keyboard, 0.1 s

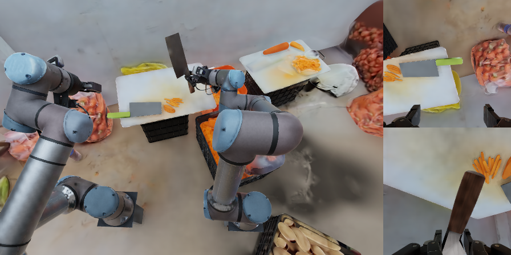R -9 815 758, -69 49 53, -58 6 -81, 33. L -403 635 510, 0 87 49, -100 0 1, 88. Camera 1441, 1 88 48, 100 -1 0

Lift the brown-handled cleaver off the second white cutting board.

R> a10 r4 s20 i2 q2 j1 x33
